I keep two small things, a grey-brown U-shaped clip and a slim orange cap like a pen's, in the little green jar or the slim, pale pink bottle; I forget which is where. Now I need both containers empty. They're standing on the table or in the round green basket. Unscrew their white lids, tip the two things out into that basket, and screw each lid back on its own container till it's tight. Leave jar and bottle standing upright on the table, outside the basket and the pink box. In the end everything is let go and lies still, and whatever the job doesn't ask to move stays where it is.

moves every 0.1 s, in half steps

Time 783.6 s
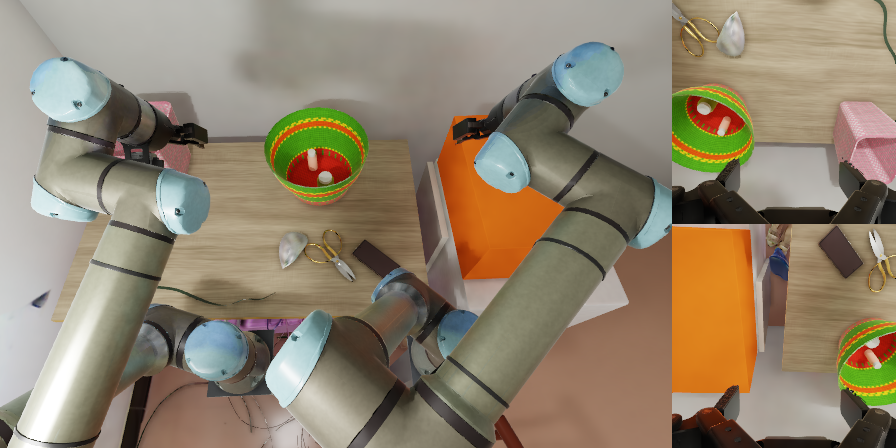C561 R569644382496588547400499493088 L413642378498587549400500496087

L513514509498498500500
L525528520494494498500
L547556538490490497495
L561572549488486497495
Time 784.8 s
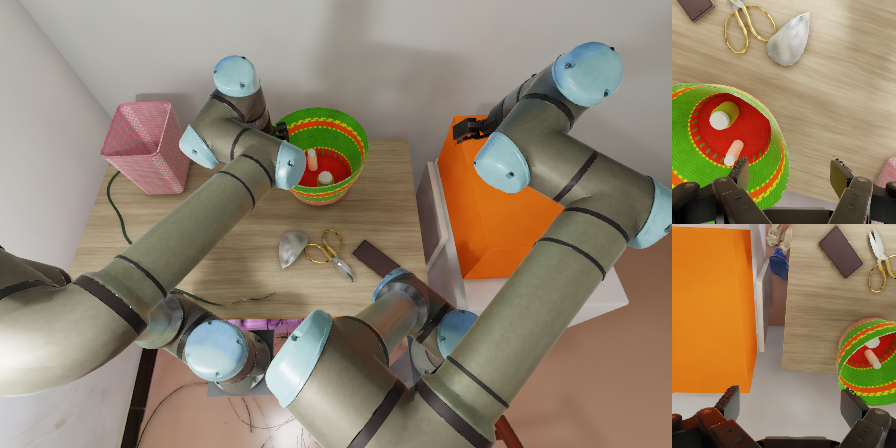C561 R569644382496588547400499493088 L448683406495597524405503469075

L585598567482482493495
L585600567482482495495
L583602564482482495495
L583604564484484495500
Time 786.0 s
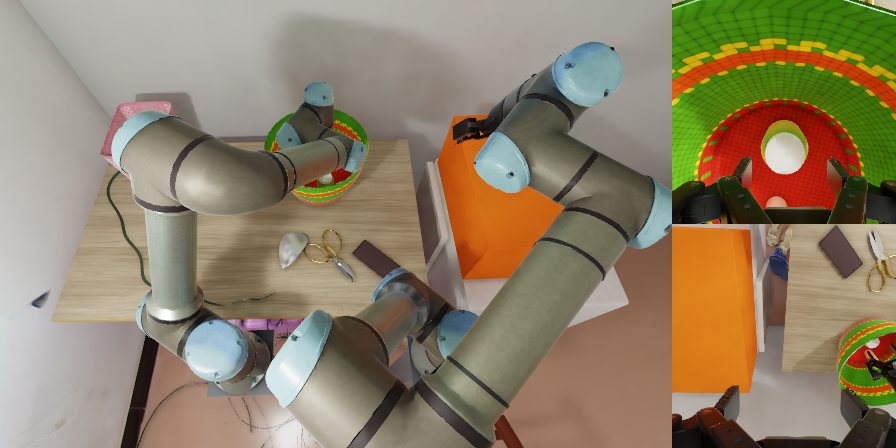C561 R569644382496588547400499493088 L482738433500600500416499446070

L502520500
L500510498
hold
hold
L502514500
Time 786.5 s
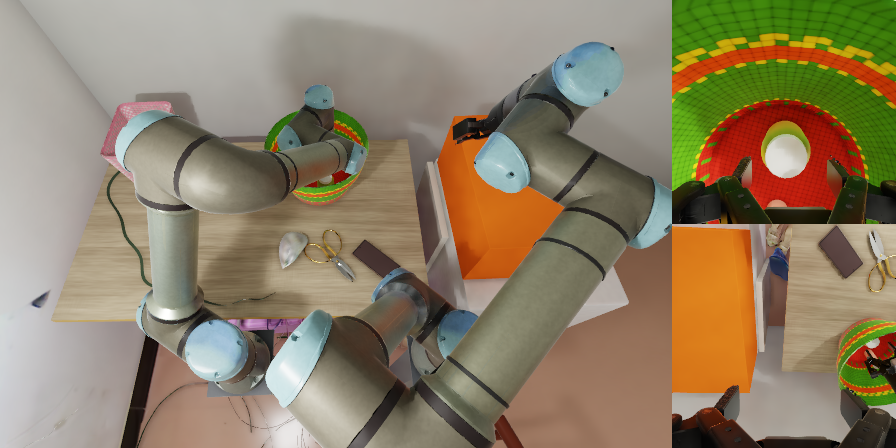C561 R569644382496588547400499493088 L482740433500600500416500446070

L504526498
L506534500500500500492
L504534498500500500492
L502528500500500500491
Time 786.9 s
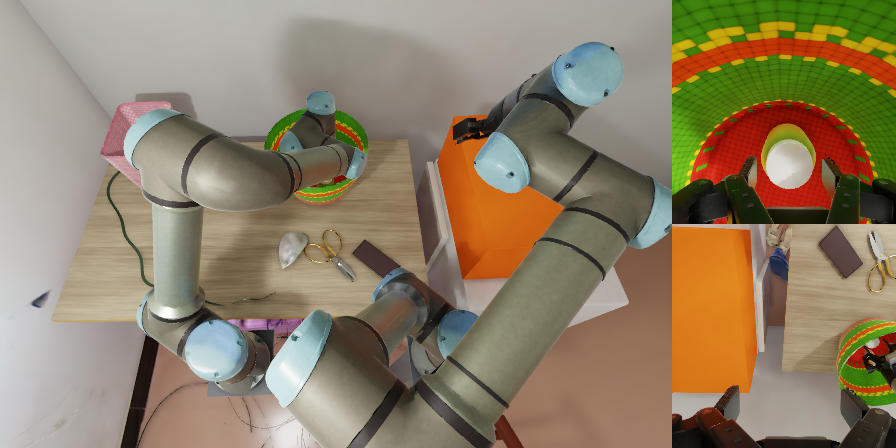C561 R569644382496588547400499493088 L483745433500600500416500446062

L500522500
L500510500500500500492
L500504500500500500494
L500500500500500500489
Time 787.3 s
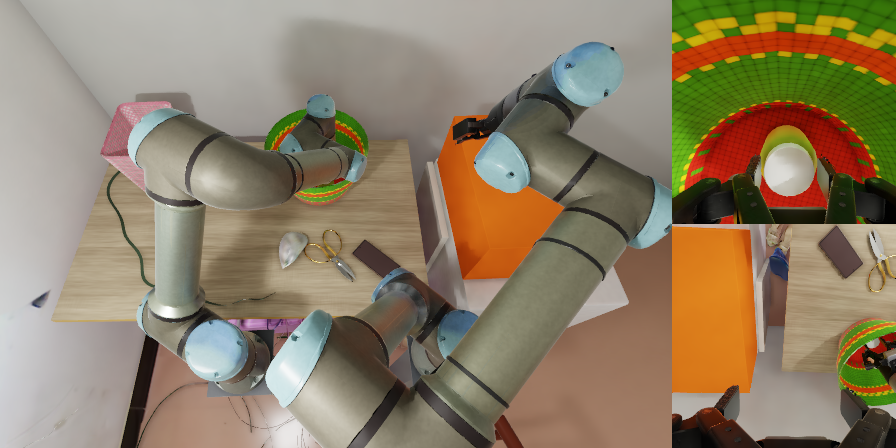C561 R569644382496588547400499493088 L483747432500600499416499446053

L500498502500500500494
L500498502500500500460
L500498502502500500460
L500498500502500498460
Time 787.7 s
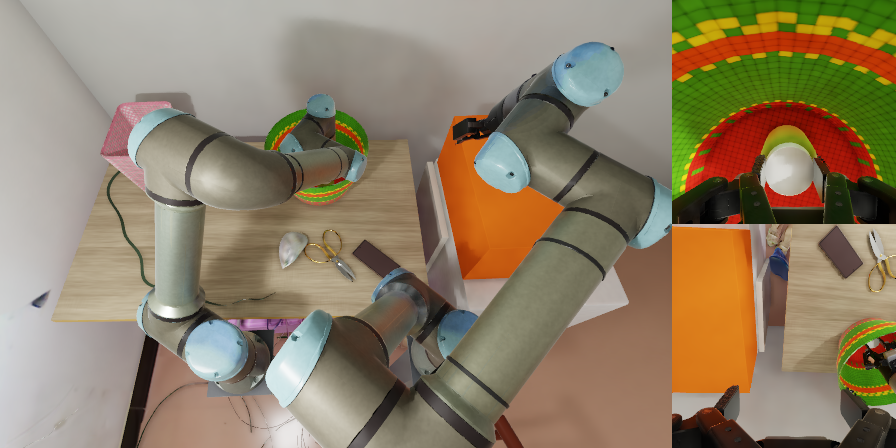C561 R569644382496588547400499493088 L483747433500600500416500446045

L500500500500500500460
L500500500500500500460
L500500500500500500460
hold
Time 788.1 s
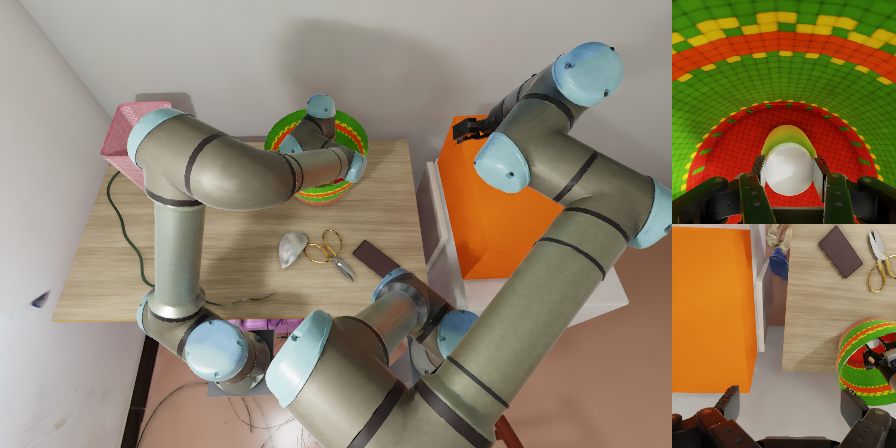C561 R569644382496588547400499493088 L483747433500600500416500446045

hold
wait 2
R478504498506498500500 L500476500
R456510495512496503500 L500452500
R410518491522494506500 L500406502
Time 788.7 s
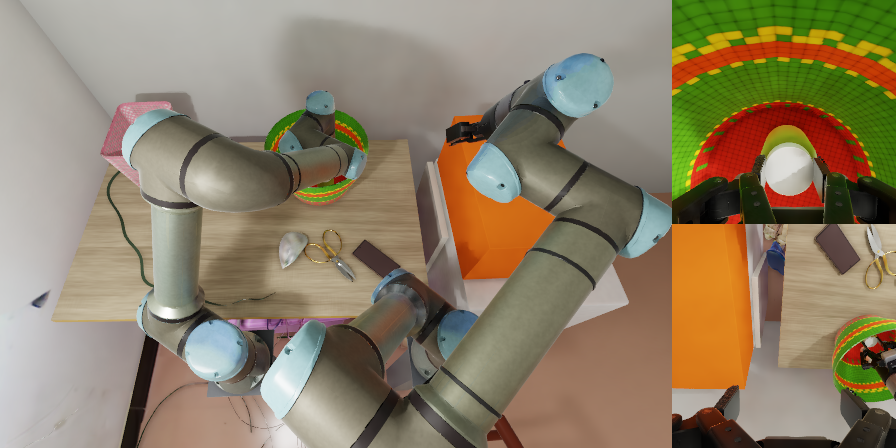C561 R564645382494586551400498492088 L483742432500600500416500446045

R387522488529492508500 L502378502
R359528485535490509500 L500352500
R355530483539488509500 L498346498
R347530483539488509500 L493340489500498500490
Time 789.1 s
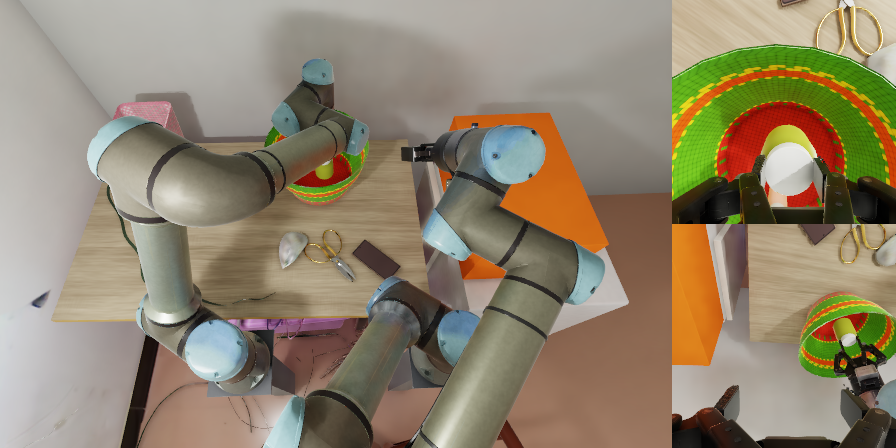C561 R539650379487572568401496485088 L483716432500600500416500446045

R349528481541488509500 L489342481500496500490
R347530481539488509500 L477348462500492500490
R349532481539488509500 L468356449500490500490
R347534481539488511500 L451374424500486500490
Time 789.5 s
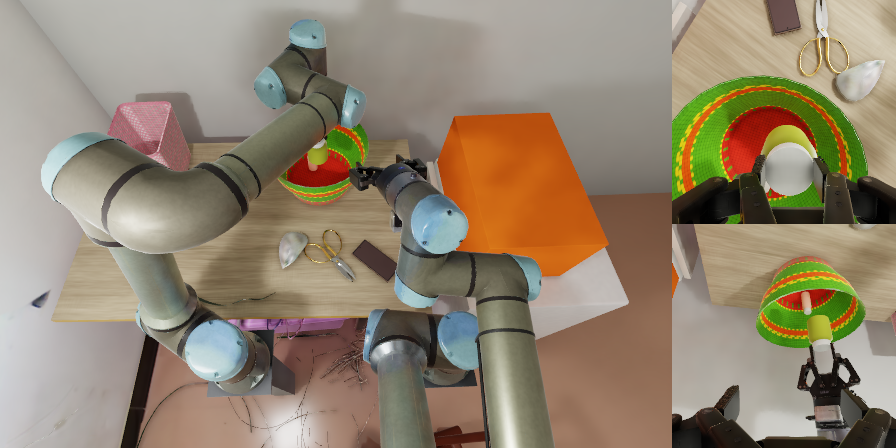C561 R512655376477551583403495477087 L478690424499600499418499442045

R349534481539488511500 L443390409502484498490
R349538481539488511500 L428424388502480498490
R351542481539490509500 L423446380500478500490
R353550481537490509500 L417478372500476500490
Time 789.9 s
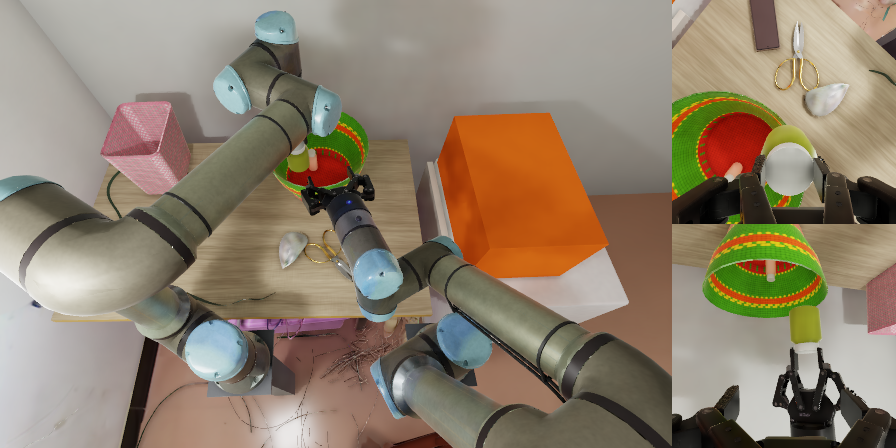C561 R485662373469527591405496469087 L465676404500600500426500433045

R353556479537490509500 L417492370500476500490
R359568481536488507500 L425506382500478500490
R367578482534490507500 L435508399500482500490
R405588487524492504500 L457510433500488500490
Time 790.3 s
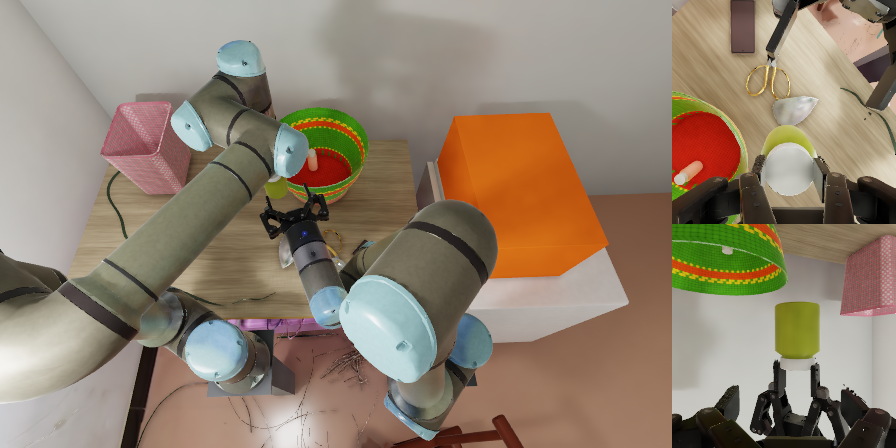C561 R460674370462505592408499462087 L453677384500600500435500424045

R436592491516496503500 L471506454500492500490
R476572496506498500500 L487502481
R488552499 L495500492
R500522500
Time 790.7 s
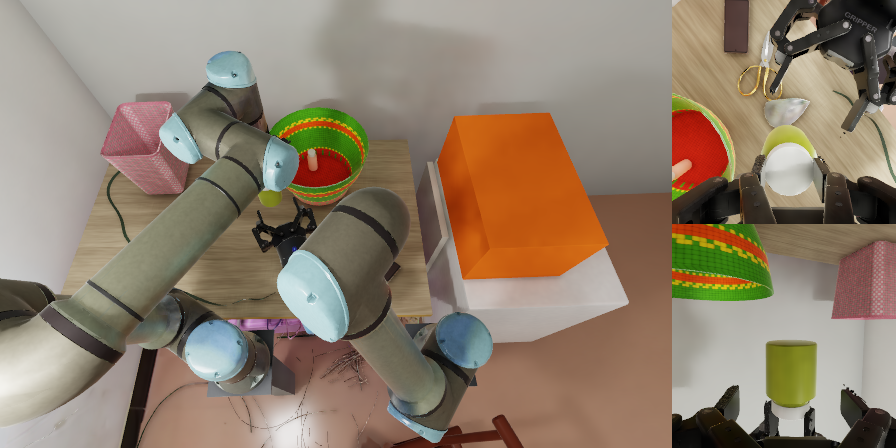C561 R455686369461500592408500461087 L450677379500600500437500422045

R500512500
hold
hold
R491502515
R482502531
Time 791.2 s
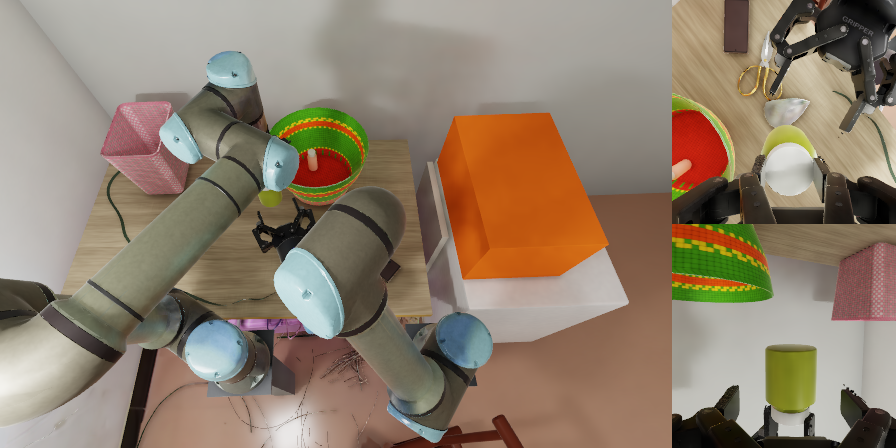C561 R454687370461500592408500461087 L450678379500600500437500422045

R472504554500500500493
R467504566500500500493
R471504560500500500488
R478502547500500500495
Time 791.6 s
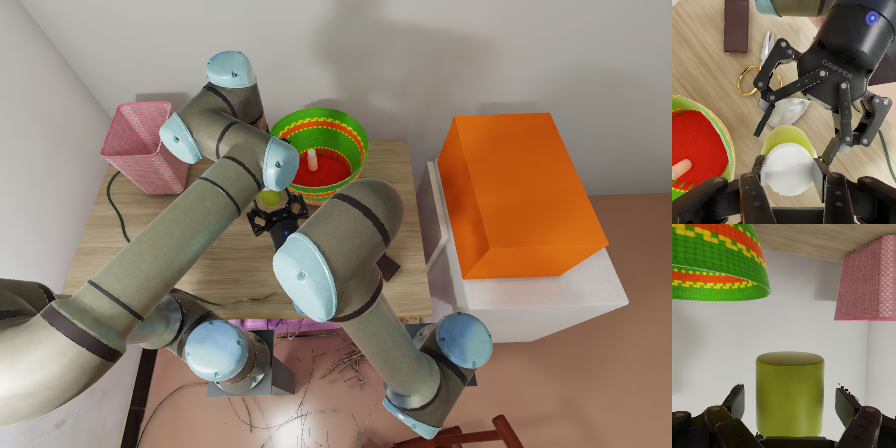C561 R449687381461500592408500461078 L450677379500600500437500422045

R490502521500500500483
R495500512500500500488
R500502500500500500460
R500500502500500500460
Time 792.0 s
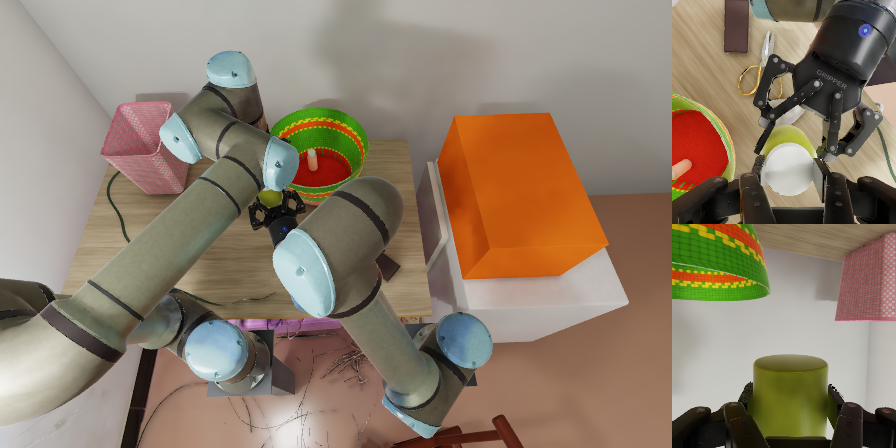C561 R448688383461500592408500461061 L450677379500600500437500422045

R500500502500500500460
R500500502500500500460
R500500500500500500460
R500500500500500500460
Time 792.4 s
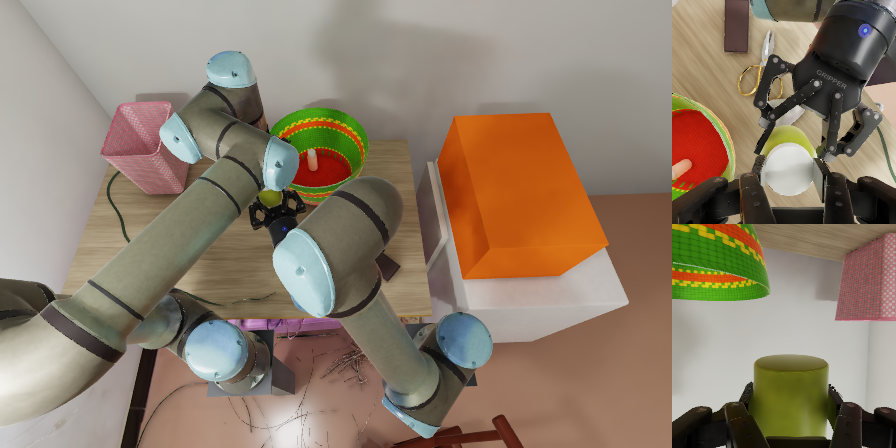C561 R448688383461500592408500461061 L450677380500600500437500422045

L500500500500482500490
L500500500500464500490
L500500500500430500490
L500500500500412500490
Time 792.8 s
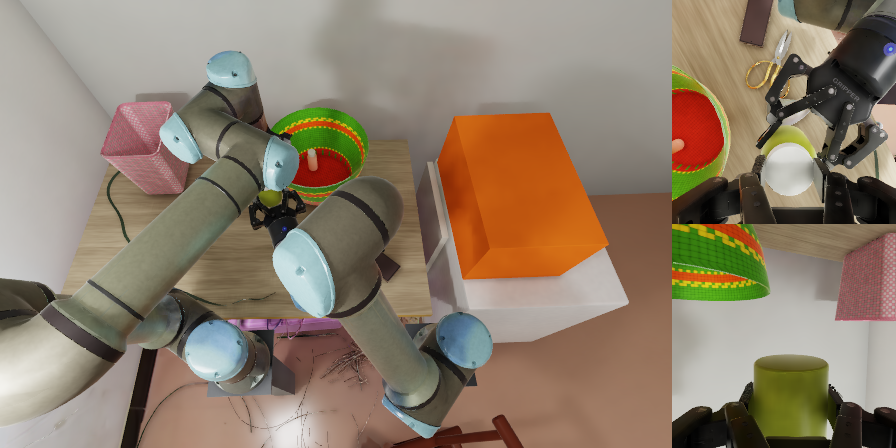C561 R448688383461500592408500461061 L450677380500600500462500408045

L500500500500392500490
L500500500500388500490
L500500500500386500490
L500498500500390502490
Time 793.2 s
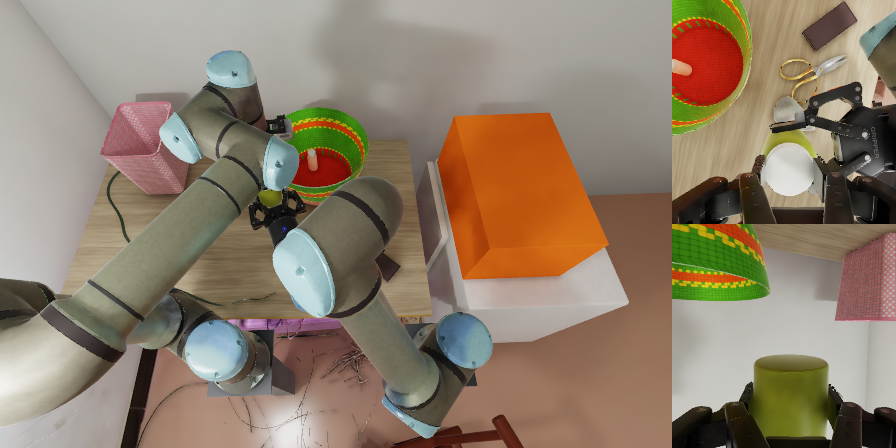C561 R448688383461500592408500461061 L450677380500600500531500405045

L500496500500402502490
L500494500500412500490
L500492500500432500490
L500488498500446500490
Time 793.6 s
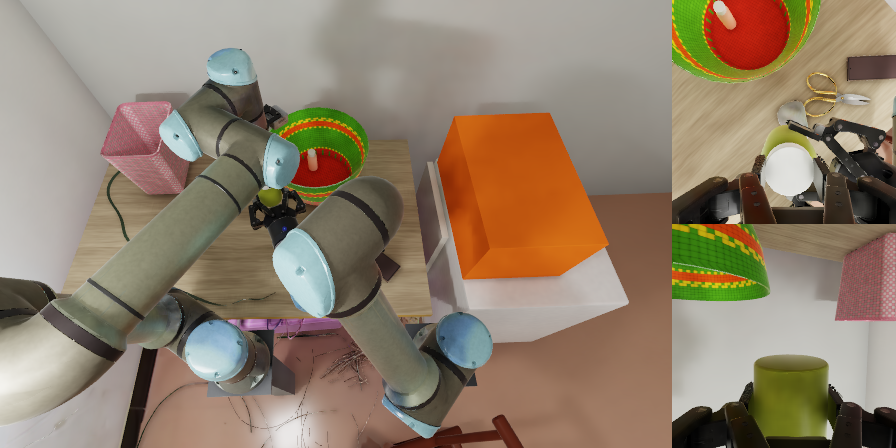C561 R448688383461500592408500461061 L450676380500600500575500433045

L500490498500472500490
L500496498500488500490
hold
hold
L498472498
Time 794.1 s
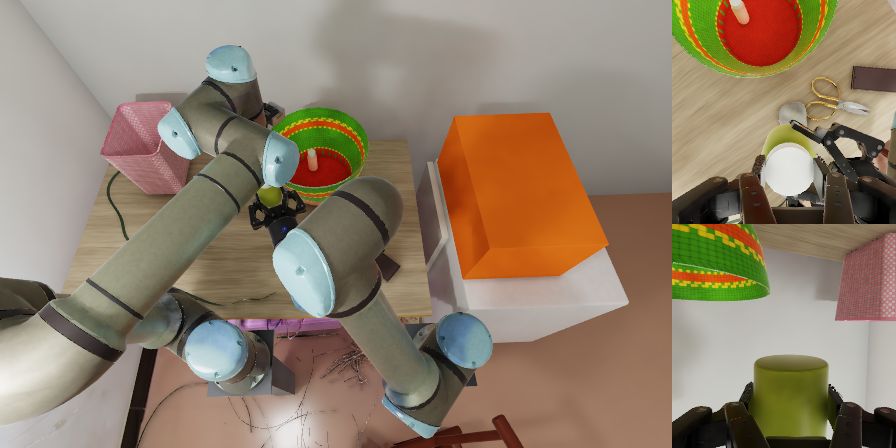C561 R448688383461500592408500461061 L450675380500600500580500440045

L498444498
L479424462
L457426427
R508502523495500508490 L452448416
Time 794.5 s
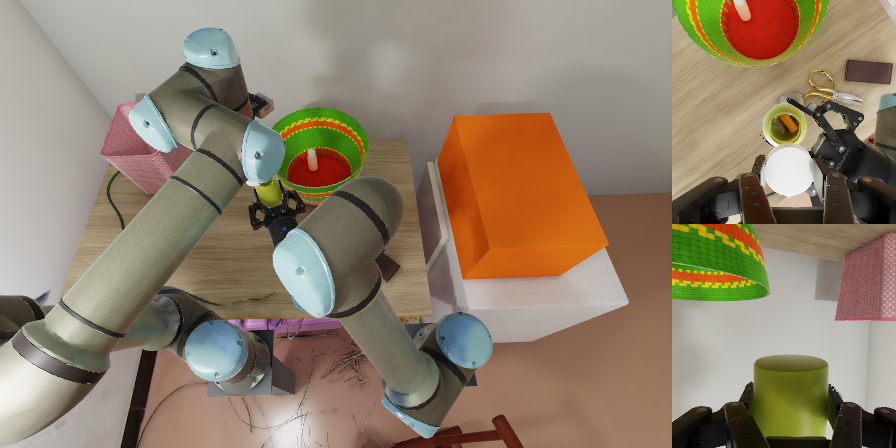C561 R448688383461500592408500461061 L445662372500600500580500440045

R517504545489500513490 L461470433
R532506589480500527490 L481492464
R540506611475502534490 L491496483
R554508642469504544490
